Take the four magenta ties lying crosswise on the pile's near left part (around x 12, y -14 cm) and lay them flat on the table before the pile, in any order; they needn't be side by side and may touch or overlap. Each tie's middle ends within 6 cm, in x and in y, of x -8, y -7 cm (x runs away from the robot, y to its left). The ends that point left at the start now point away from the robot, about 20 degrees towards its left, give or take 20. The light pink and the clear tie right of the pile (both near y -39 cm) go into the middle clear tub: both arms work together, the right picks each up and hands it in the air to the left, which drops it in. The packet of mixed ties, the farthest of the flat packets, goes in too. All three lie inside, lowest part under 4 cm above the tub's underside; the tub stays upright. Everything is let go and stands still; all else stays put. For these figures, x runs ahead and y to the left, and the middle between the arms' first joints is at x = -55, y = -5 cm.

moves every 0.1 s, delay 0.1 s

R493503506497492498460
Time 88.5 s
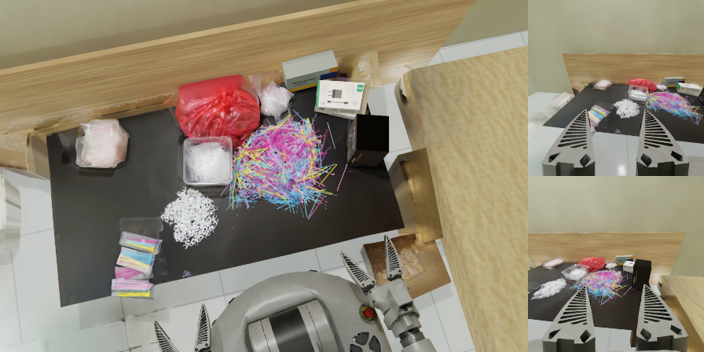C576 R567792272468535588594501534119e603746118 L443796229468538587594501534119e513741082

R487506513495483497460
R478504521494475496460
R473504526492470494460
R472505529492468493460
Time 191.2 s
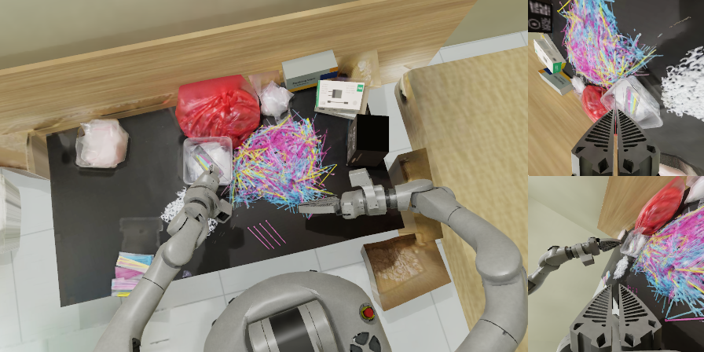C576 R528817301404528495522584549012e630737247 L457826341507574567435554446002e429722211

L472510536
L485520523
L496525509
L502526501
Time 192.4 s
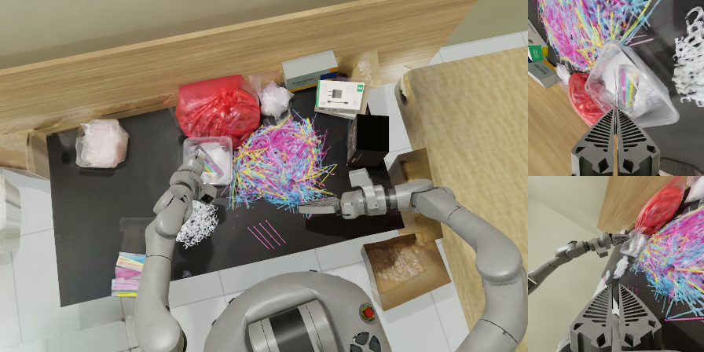C576 R528817301404528495522584549012e630737247 L448837352506573568435554447002e447727222

L501502499e496503497
L500503498
L499502498
hold
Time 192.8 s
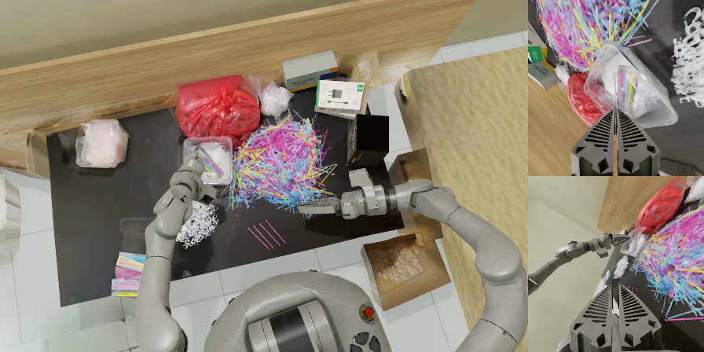C576 R528817301404528495522584549012e630737247 L448838351507574567434554448002e447728222

L499498501
L498499501
L498500500
hold
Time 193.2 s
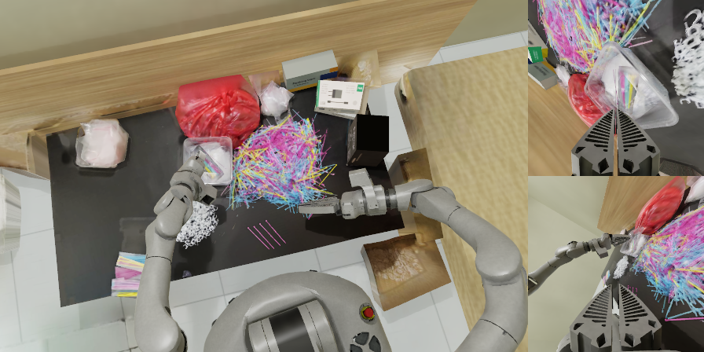C576 R528817301404528495522584549012e630737247 L448837352507573568435554447002e446728222

hold
hold
L500500500501501500522
L500500500501501500522
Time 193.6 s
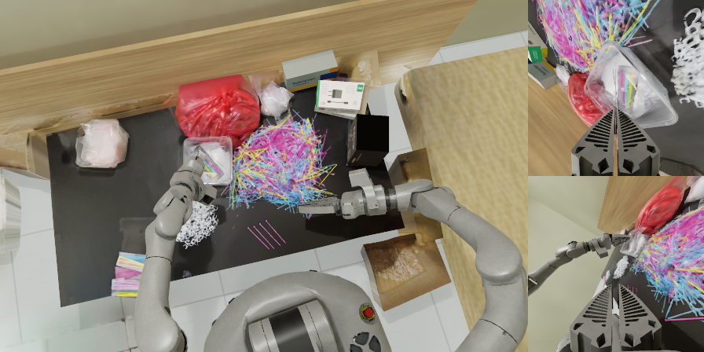C576 R528817301404528495522584549012e630737247 L448837352507573568434554448011e446728221

L500500500500500500513
hold
hold
hold
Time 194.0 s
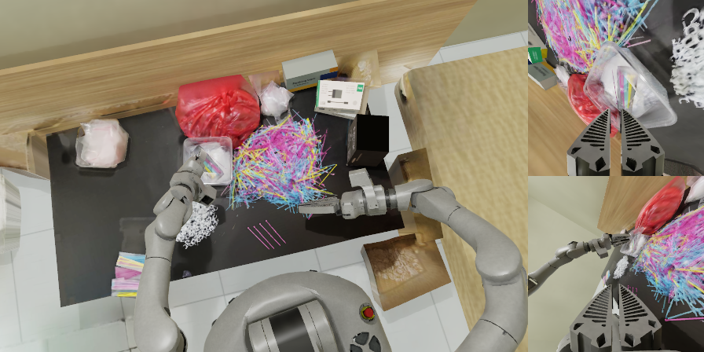C576 R528817301404528495522584549012e630737247 L448837351507573568434554448023e444728220

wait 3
L500489501
L500479500
L505466491
L505474488
L507468481
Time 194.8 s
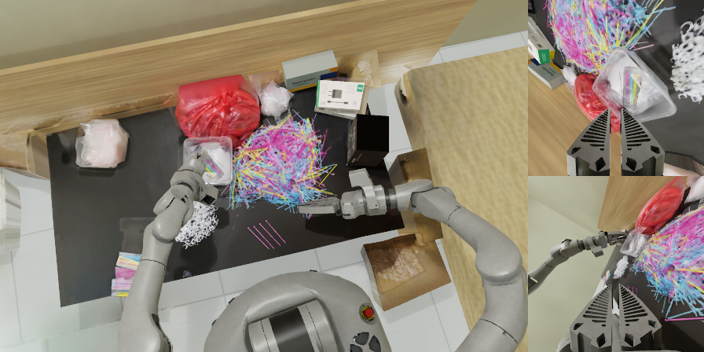C576 R528817301404528495522584549012e630737247 L451828349507573568434554449023e435724216

L508471478
L510473479
L503489487
L500496496
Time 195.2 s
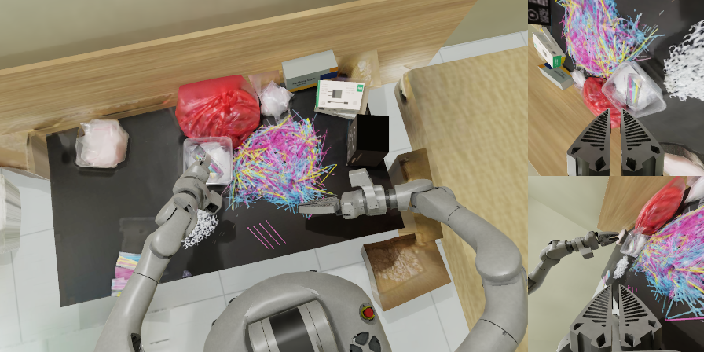C576 R528817301404528495522584549012e630737247 L455819342507573568434554449023e426722209

hold
hold
hold
hold
hold
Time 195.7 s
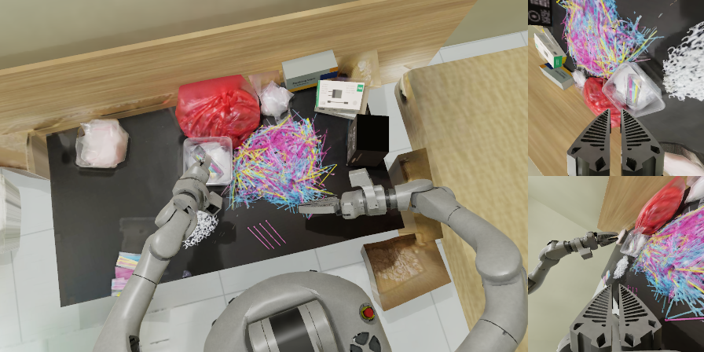C576 R528817301404528495522584549012e630737247 L454818342507573568434554448023e425722208

hold
hold
hold
hold
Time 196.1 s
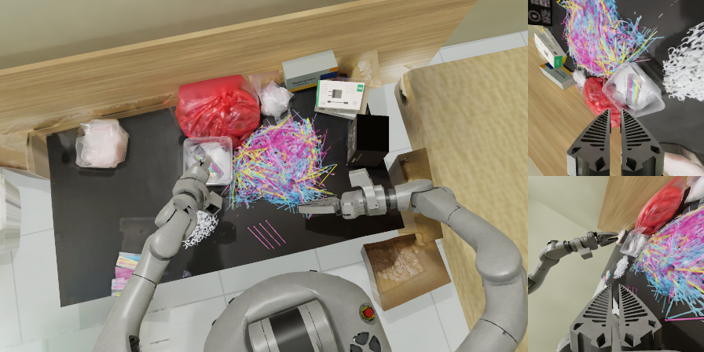C576 R528817301404528495522584549012e630737247 L454818342507573568434554448023e425722208

hold
hold
hold
hold
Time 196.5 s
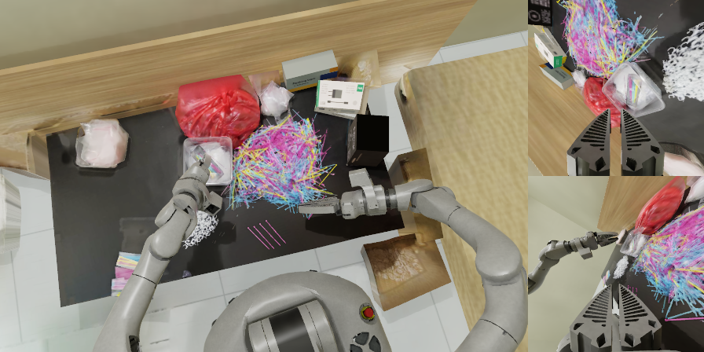C576 R528817301404528495522584549012e630737247 L454818342507573568434554448023e425722208

done
